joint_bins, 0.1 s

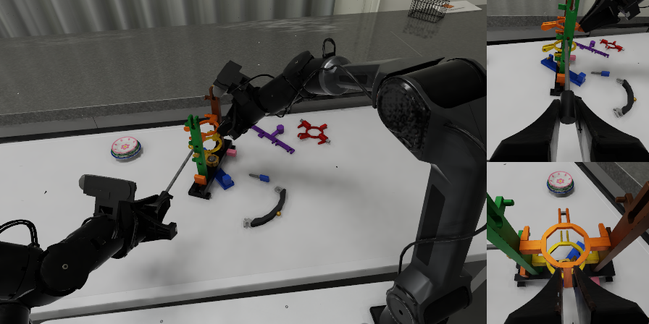R joints 18 106 -74 55 42 -82, 391 -25 142, 27 64 -72, 92 -39 0, 8. L joints -75 64 -13 -70 -46 33, 210 100 130, 83 -41 -38, -40 -91 11, 15. Camera -172 -31 582, 72 -4 -70, -9 -99 -4

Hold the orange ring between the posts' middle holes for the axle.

128 128 128 128 128 128 0 128 128 128 128 128 128 0
